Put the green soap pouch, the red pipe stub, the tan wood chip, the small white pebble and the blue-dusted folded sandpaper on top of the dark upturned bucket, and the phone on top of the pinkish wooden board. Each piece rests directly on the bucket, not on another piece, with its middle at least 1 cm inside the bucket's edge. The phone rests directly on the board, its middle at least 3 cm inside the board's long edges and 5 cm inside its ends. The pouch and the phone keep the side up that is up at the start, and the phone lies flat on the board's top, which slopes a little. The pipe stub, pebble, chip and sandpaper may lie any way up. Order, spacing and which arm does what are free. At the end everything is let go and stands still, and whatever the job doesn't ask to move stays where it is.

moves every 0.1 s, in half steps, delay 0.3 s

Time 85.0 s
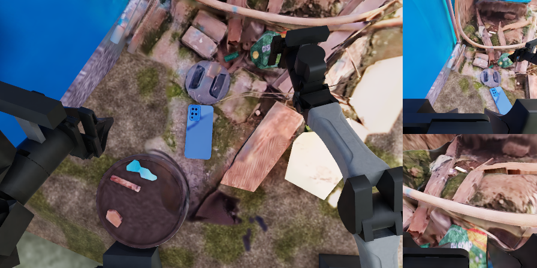C595 R543686320488545589599505511072 L439610259522569569595499470052

R454546455483492503500
R451544458485490504500
R450542460485490504500
R447540460485490504500
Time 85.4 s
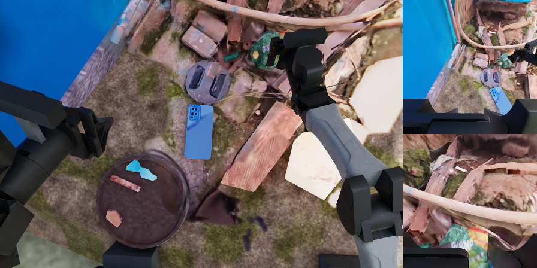C595 R542686319490545589599504510072 L439610259522569569595499470052

R447536465485490504500
R449532470486490506500
R446528472486490506500
R447526474487490507500
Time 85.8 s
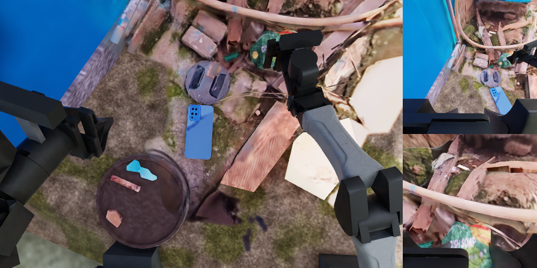C595 R541687318490545589599503510073 L439610259522569569595499470052

R449526475490490507500
R447526477490490507500
R449526475490490507500
R449524478490490507500
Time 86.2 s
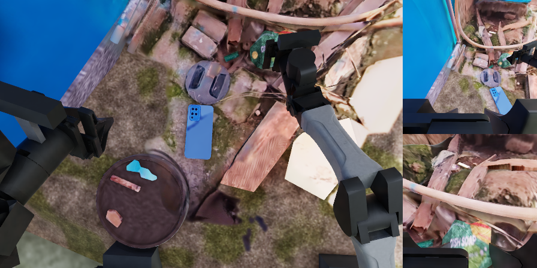C595 R540687318490547588600503510073 L439610259522569569595499470052

R449524478490490507500
R449524478490488507500
R452524478493488507500
R452524478493488507500
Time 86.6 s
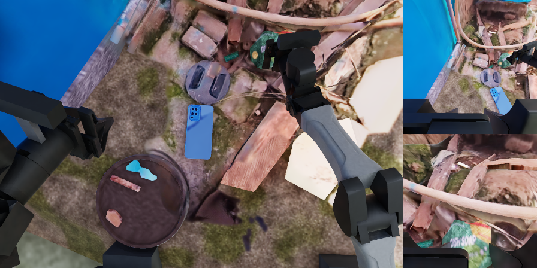C595 R540687317491548587600503509073 L439610259522569569595499470052

R452524478493488507500
R453520479493488507500
R453518479493488507500
R454514478493488507500
R456510477493488507500
R456504477493488507493
R457500475493490510493
R457494475493490513493
R453490474492488514500
R457486475492484514492
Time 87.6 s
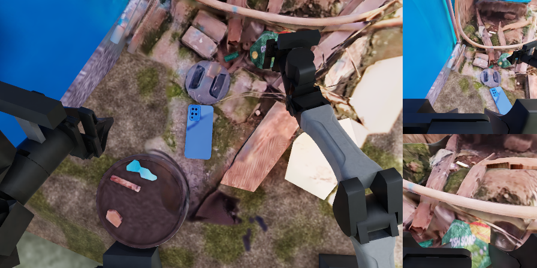C595 R541687318492548587600503507067 L439610259522569569596499470052

R453480477492480517500
R454478478493480518493
R452474481495482523500
R452470484495482523494
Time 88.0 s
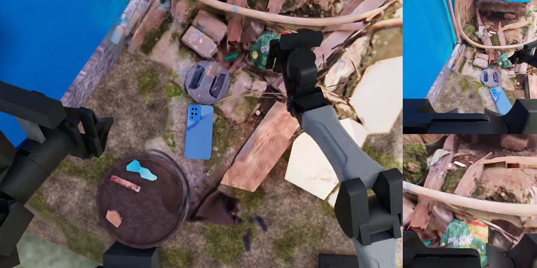C595 R542687317493549587600504506059 L439610259522569569596499470052

R449468484495480526500
R449466487495476526494
R447464485496474527500
R446464487496478524495
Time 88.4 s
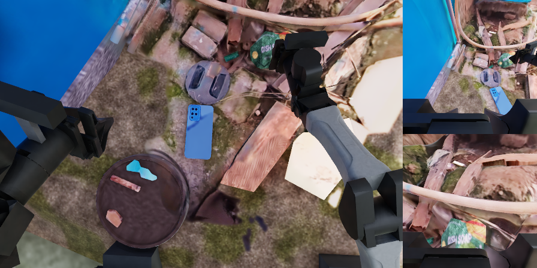C595 R543687316490550586599508507052 L439610259522569569596499470052

R446462487497480523500
R448464488499482518500
R449464489499484516500
R460460495500488511500
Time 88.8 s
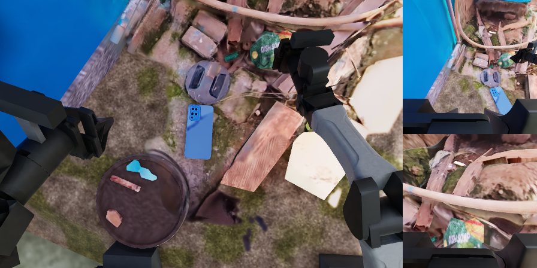C595 R543686316485550585599514509046 L439610259522569569596499470052

R475458500503492508500
R482456504506494506500
R490456510506498503500
R502458516508502500500
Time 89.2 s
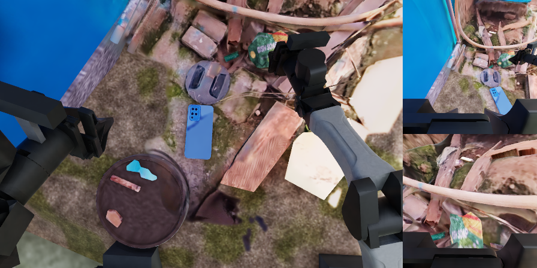C595 R538687313477552582597520514044 L439610259522569569596499470052

R517462522510506498500
R530470524508508497500
R527482518506508497500
R526492514504508496500
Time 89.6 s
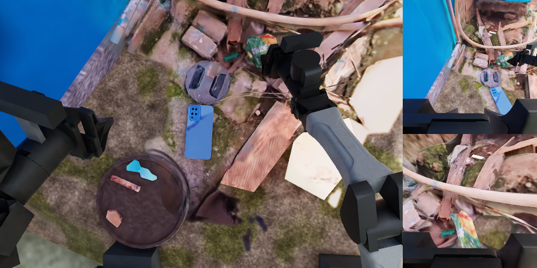C595 R532684311471551581595524519044 L439610259522569569596499470052

R523498511503506497500
R517498508503504497500
R509500506
hold
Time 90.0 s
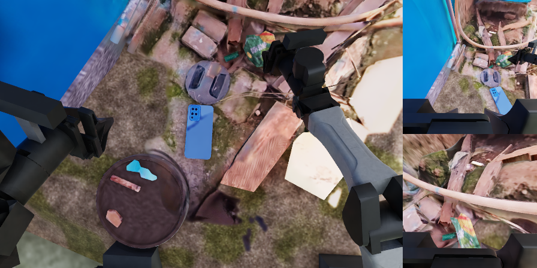C595 R533682312472550582595524518044 L439610259522569569596499470052

hold
hold
hold
R497500500499492501500
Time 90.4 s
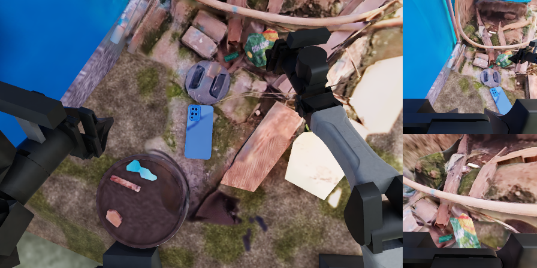C595 R535682313474550583596523517044 L439610259522569569596499470052

R496502499497484503500
R494504500496476504500
R493506502494470509500
R490512502496466510495
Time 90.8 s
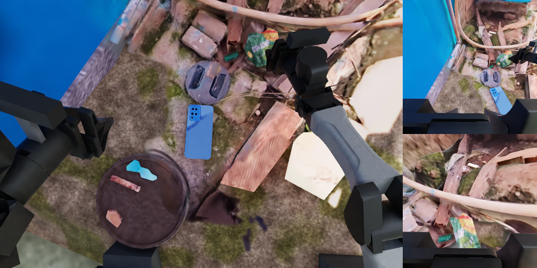C595 R535682313473550582596522518044 L439610259522569569596499470052

R489530494492462509495
R486558486487464507495
R484578479485464507500
R484586476483470506494
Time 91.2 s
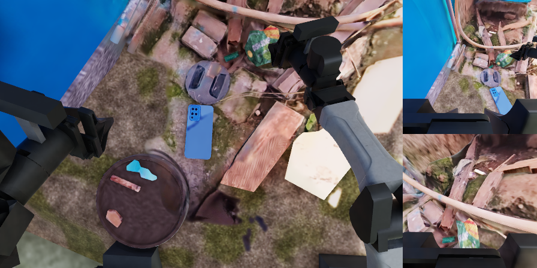C595 R535676316463548580593525529039 L439610259522569569596499470052

R484582476485476504500
R488566480490482504500
R491554480492488503500
R494552480492492503500
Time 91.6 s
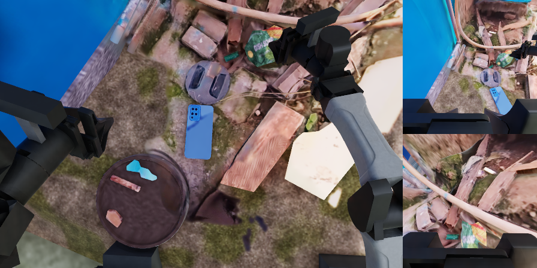C595 R534678317451549572587528540032 L439610259522569569596499470052

R498554482490494502500
R500554483490496502500
R501550484490496502500
R503538486492498500500
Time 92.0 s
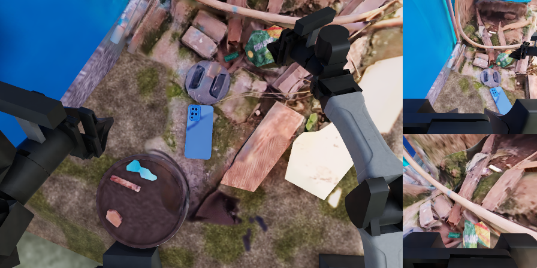C595 R533678316447548570585529544031 L439610259522569569596499470052

R501518493
hold
R497492503
R499492504
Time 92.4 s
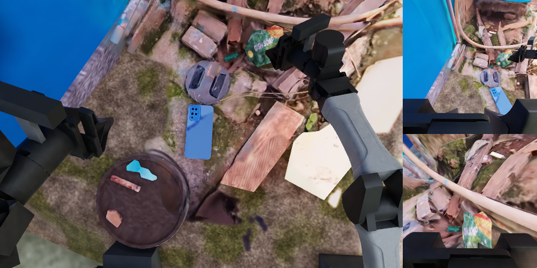C595 R533686314446551566584532544031 L439610259522569569596499470052

R500494503
hold
hold
hold
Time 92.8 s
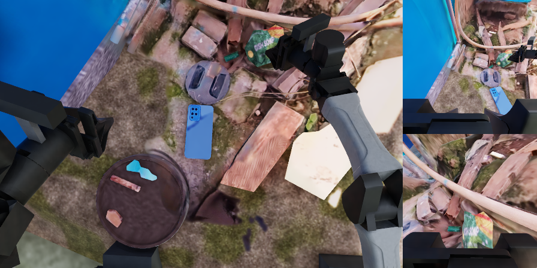C595 R533685314446551567584532544031 L439610259522569569596499470052

R506492494503502500500
R511482489504504499500
R522474480504504499511
R530442490510506498511
R540424505513510498514
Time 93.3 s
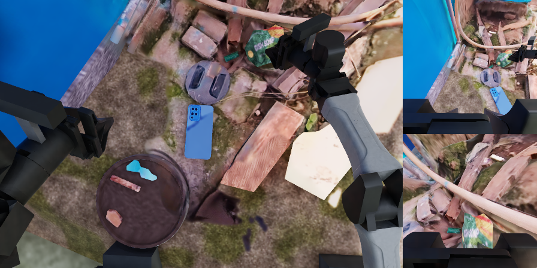C595 R533686314445550567584531545031 L439610259522569569596499470052

R555426515514514497508
R555440523513514498509
R541454524511512497500
R521464518508508497500
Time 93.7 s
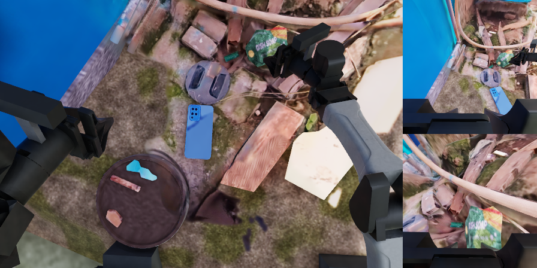C595 R534685310445548568583531546048 L439610259522569569596499470052

R510466513506504497500
R507470515507504498500
R507472521507504498500
R507474521507504498500
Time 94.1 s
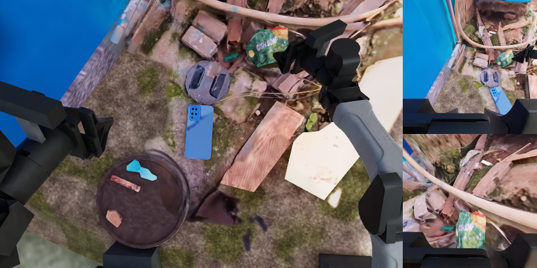C595 R541683312448546572586529543053 L438610259522569569596499470052

R506476520507504498500
R509490511
R507496507
R507496507
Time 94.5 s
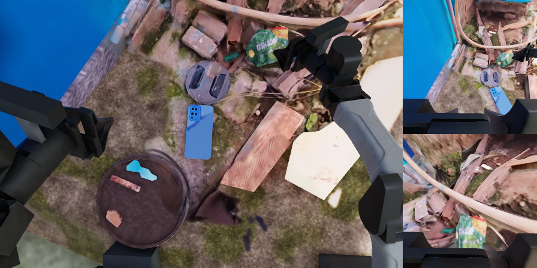C595 R541680314448544573586528544053 L438610259522569569596499470052

R507496507
R507496507
R506496506
R504496504
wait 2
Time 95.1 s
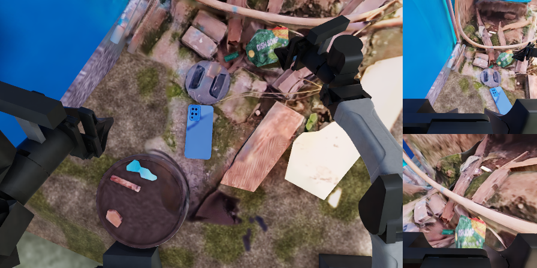C595 R541680315449544574586527543053 L438610259522569569596499470052

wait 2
R504502510501502499500
R509506523504504496500
R509516525507506493500
R509532520503506491500
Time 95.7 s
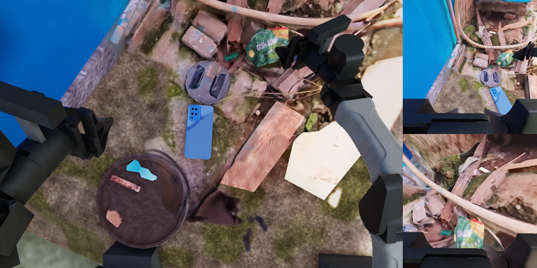C595 R542679315450544574586527543053 L438610259522569569596499470052

R506542511500506492500
R500542506497504494500
R496536501
R490530502
